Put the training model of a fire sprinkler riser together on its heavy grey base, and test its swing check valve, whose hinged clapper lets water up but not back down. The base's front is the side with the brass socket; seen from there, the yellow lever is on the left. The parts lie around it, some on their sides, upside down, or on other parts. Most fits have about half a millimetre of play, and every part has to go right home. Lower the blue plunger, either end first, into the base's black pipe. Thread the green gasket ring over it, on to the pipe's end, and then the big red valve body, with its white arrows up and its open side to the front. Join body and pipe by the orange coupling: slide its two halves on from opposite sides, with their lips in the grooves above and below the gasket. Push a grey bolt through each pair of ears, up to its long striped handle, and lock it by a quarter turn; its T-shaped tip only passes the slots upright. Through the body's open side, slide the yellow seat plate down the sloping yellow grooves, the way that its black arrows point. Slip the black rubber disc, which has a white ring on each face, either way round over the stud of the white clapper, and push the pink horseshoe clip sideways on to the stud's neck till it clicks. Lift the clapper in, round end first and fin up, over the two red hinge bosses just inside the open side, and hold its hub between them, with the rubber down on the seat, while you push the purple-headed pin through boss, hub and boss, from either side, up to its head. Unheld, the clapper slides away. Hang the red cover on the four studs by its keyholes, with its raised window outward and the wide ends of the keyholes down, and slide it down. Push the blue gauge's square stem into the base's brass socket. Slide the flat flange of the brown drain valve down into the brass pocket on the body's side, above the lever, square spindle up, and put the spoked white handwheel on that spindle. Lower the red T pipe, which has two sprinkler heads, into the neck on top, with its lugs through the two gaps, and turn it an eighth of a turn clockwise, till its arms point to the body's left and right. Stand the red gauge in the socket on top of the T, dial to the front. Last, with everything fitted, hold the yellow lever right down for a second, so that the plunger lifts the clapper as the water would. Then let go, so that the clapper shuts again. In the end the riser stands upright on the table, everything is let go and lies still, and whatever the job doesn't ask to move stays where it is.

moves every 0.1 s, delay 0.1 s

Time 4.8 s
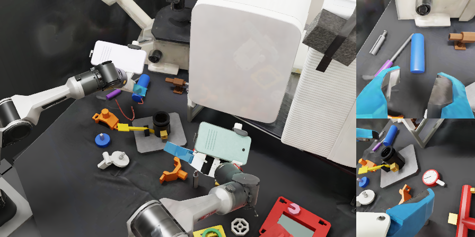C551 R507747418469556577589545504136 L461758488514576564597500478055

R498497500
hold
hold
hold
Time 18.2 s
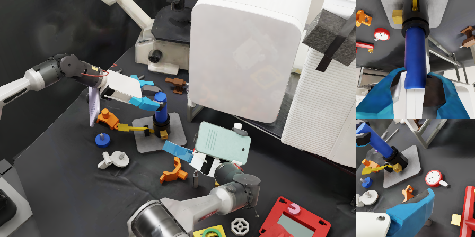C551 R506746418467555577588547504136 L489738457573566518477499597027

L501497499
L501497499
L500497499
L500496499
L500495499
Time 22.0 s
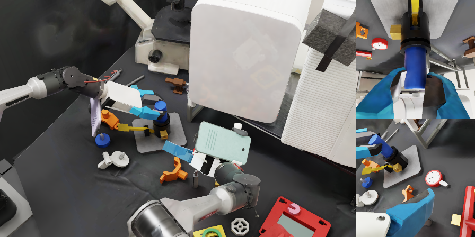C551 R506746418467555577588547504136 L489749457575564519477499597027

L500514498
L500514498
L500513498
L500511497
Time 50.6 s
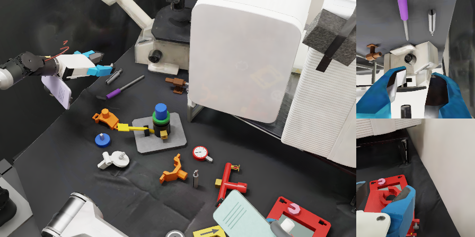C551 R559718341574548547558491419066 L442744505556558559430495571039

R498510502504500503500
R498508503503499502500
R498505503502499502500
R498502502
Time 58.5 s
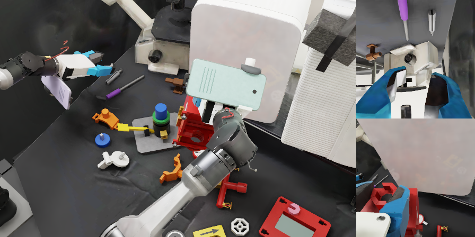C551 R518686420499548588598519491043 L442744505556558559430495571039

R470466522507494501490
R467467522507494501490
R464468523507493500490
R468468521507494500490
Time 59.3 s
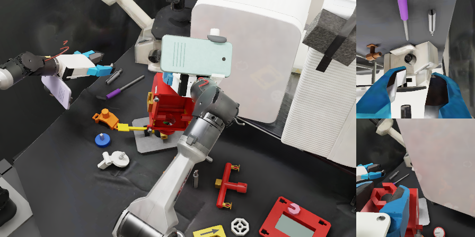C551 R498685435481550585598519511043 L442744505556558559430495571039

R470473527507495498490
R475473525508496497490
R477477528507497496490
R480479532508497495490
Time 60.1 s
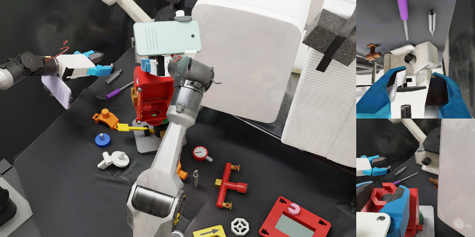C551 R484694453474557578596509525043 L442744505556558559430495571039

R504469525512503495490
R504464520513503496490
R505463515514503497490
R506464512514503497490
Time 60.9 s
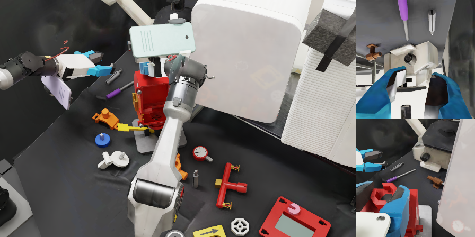C551 R482702458475559577596506526043 L442744505556558559430495571039

R508464511514503498490
R508463511514504498490
R508463511513504498490
R508463511513504498490
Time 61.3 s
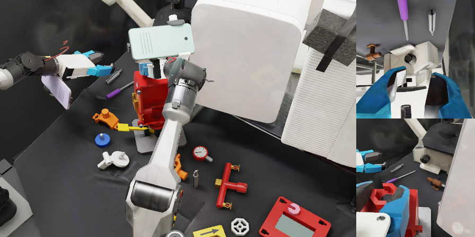C551 R482702458475558578596505527043 L442744505556558559430495571039

R508463511512504499490
R508463510512504498490
R508463510512504498490
R508464510512503499490
R508466510511503499490
R509468509511503499490
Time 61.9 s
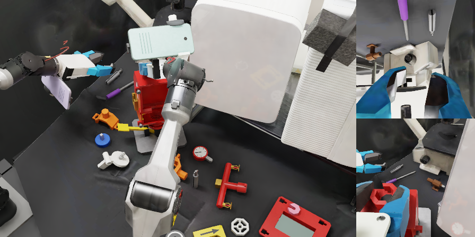C551 R482702458476557578596505527043 L442744505556558559430495571039

R508470508510503499490
R507474507508503499490
R506484505505502499490
R503495502
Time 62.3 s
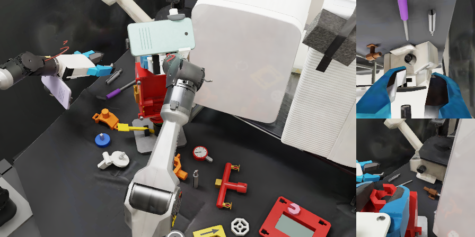C551 R484694461478550584597501524043 L442744505556558559430495571039

R500507497
R492520491492498503490
R487523490491496503490
R487521491492497503490
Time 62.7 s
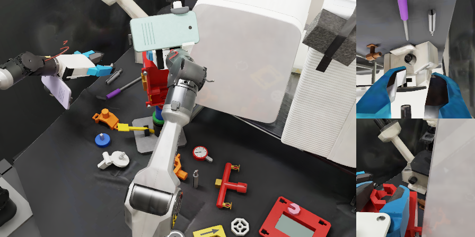C551 R487689463482545588598497522043 L442744505556558559430495571039

R490516494494497502490
R494511497496499501490
R497505499
R499502501
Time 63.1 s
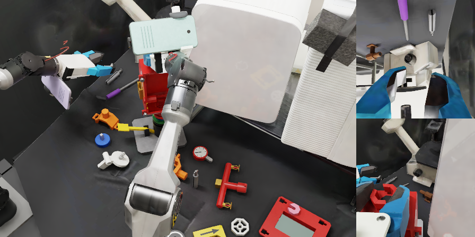C551 R485693461480550584597500524043 L442744505556558559430495571039

R500502501
R502501501
R502501501
R501501501
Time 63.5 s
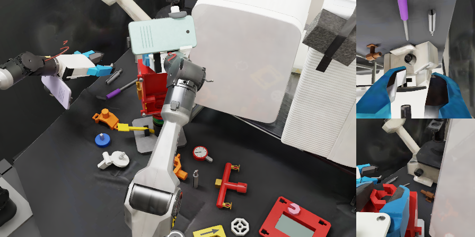C551 R485693461479550584597500524043 L442744505556558559430495571039

hold
hold
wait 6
R500499501505499501490
R500499501509499501490
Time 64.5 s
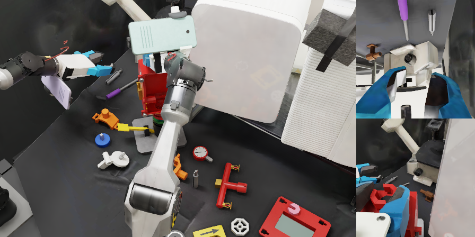C551 R485694461479550584597500524043 L442744505556558559430495571039

R500497502513499502490
R502493502515500502490
R505494502511501501490
R505493502507501500490
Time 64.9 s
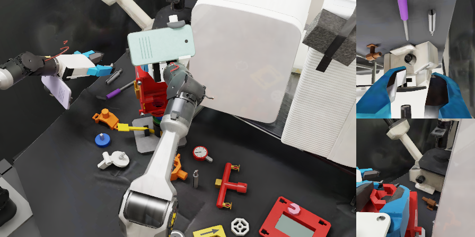C551 R483695462477540589597499526043 L442744505556558559430495571039

R504493500504501500490
R504493498
R503493498
R503493498
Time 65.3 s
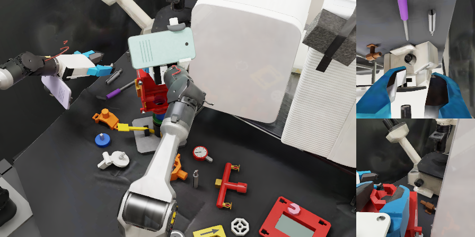C551 R484695462477537590597498526043 L442744505556558559430495571039

R503494498
R502495499
R501497500
hold
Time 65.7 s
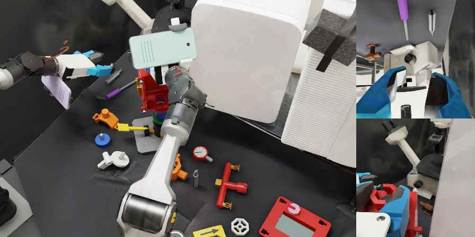C551 R484693462478535591597497525043 L442744505556558559430495571039

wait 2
R500500499
R501499499
R501501499
R501502499
R499504499
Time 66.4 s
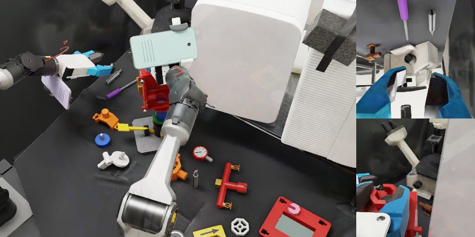C551 R485693462478535591597497525043 L442744505556558559430495571039

R499506499499500501490
R499507500
R500506500
R500505500
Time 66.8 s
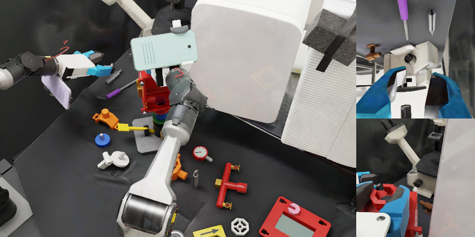C551 R485695462478536591597498524043 L442744505556558559430495571039

R499505500
R500503499
R500502498
R499501497
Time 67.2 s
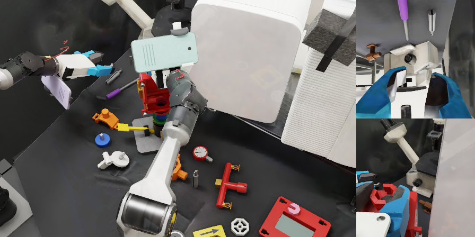C551 R485696462478536591597498524043 L442744505556558559430495571039

R498501498
R497501499
R496501500
R496501501
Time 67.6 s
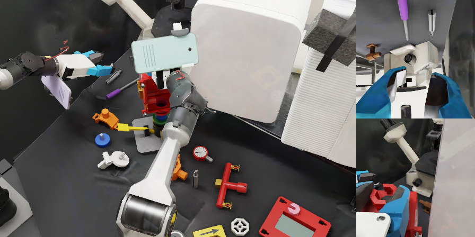C551 R485696461478535591597498524043 L442744505556558559430495571039

R496501501
R497501502
R498502502
R498502501
R498502501
R498502501
R499502500
R498503499
R498504498
R497504499
R497503500
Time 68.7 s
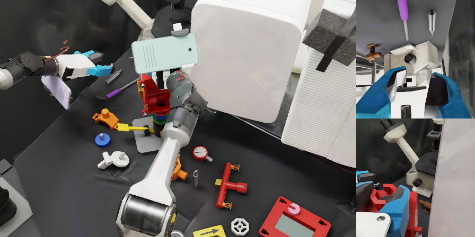C551 R485697461478535591597498524043 L442744505556558559430495571039

R498501500
R498501499
R497502498
R497502498
R496501499
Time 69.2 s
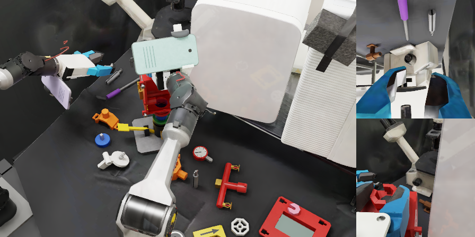C551 R485697461478535591597498524043 L442744505556558559430495571039

R495501500
R495501501
R496502502
R497502502
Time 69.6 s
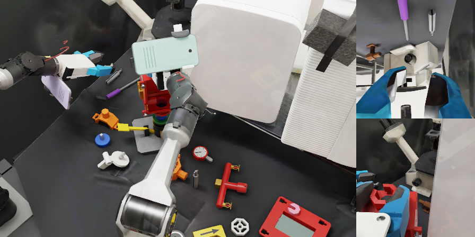C551 R486697461479535591597498524043 L442744505556558559430495571039

R498502502
R498502502
R499502501
R498503501
R498503500
R498503499
R497504498
R497505499
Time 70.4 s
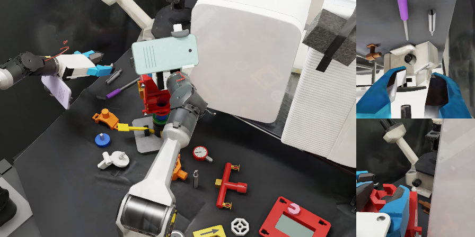C551 R486697462478535591597498524043 L442744505556558559430495571039

R496505500
R497505501
R497508501
R497508500
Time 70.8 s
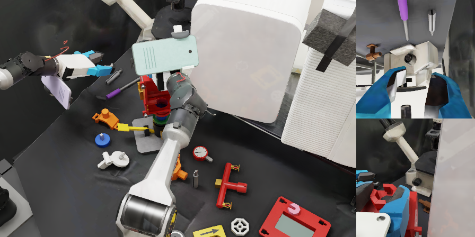C551 R486698462478535591597498524043 L442744505556558559430495571039

R496509500
R496509500
R496507500
R496507499
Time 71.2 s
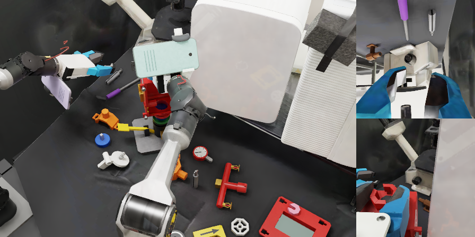C551 R486701462479535591597499523043 L442744505556558559430495571039

R495508499
R495507499
R495507499
R495508499
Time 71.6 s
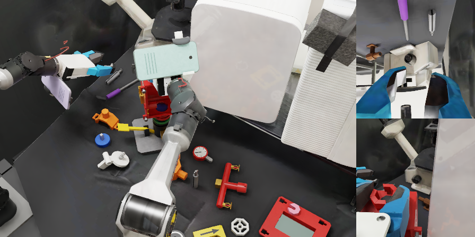C551 R486703462479535591597499523043 L442744505556558559430495571039

R495506499
R495506499
R495507499
R495507499
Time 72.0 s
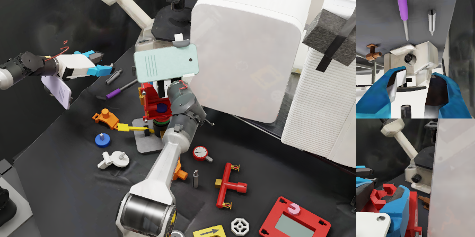C551 R486704462479535591597499523043 L442744505556558559430495571039

R495508497
R495510496498498499490
R495510497498498499490
R495510498498497499490
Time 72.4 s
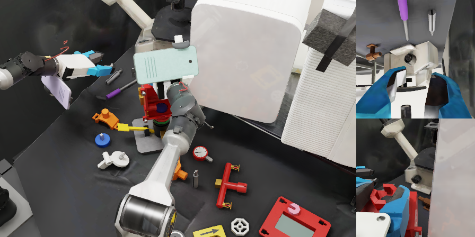C551 R486704461479534592597499523043 L442744505556558559430495571039

R496510498498497499490
R495510498498498499490
R495509498498498499490
R496510498498498499490
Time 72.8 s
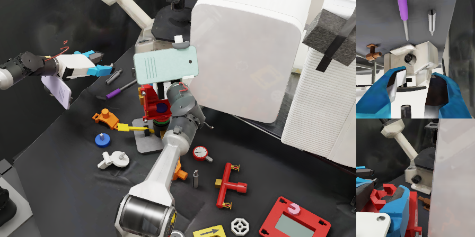C551 R486704461479534592597499523043 L442744505556558559430495571039

R496509498498498499490
R496509498498498499490
R496508498
R496508498
R497507499
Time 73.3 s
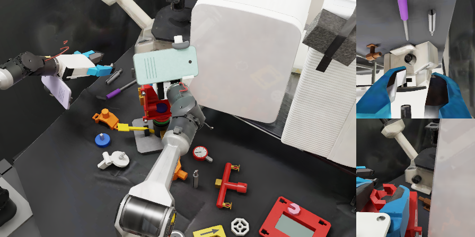C551 R486704461479534592597498523043 L442744505556558559430495571039

R497507499
R497506499
R498506499
R498506499
R498505499
R499505499
R499505499
R499505499
R499504499
R499504499
R499504499
R500503500
R500503500
R500503500
R500502500499500500516
R500502500499500500516
R500502500499500500513
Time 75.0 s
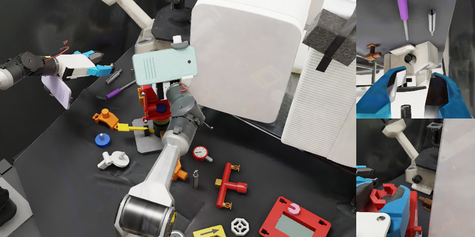C551 R485705461478534591597498524056 L442744505556558559430495571039

hold
hold
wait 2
R501488495
R502475490
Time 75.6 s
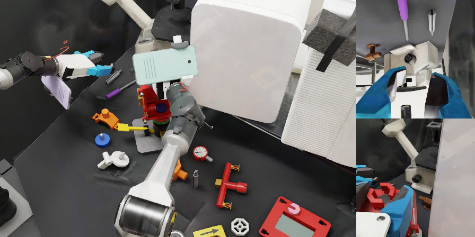C551 R485705461478535591597498524058 L442744505556558559430495571039

R503474477496503501500
R505474466494507502500
R506477469495507502500
R504489469494508502500
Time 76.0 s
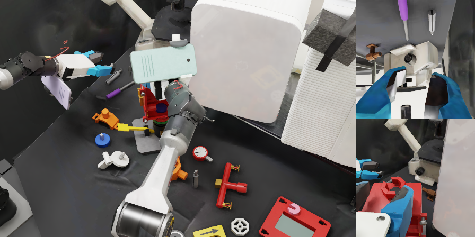C551 R485702453479542588597501523058 L442744505556558559430495571039

R502501468491509503500
R501508468490510503500
R498515468489510503489
R497519468489510503489
